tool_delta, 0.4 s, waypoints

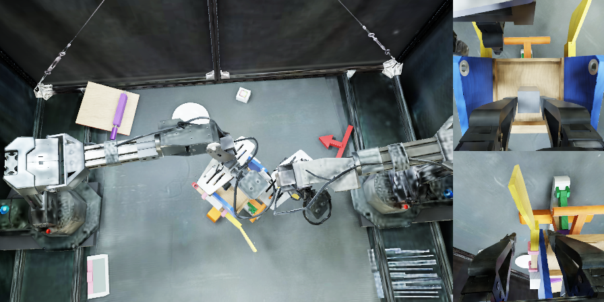R 113 822 197, -10 98 16, -67 5 -74, 42. L 8 794 191, 21 96 -18, -68 1 -74, 28. Camera 981, -1 95 32, 100 1 0

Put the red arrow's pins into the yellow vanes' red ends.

R504459457501501513501 L500500500500500500472
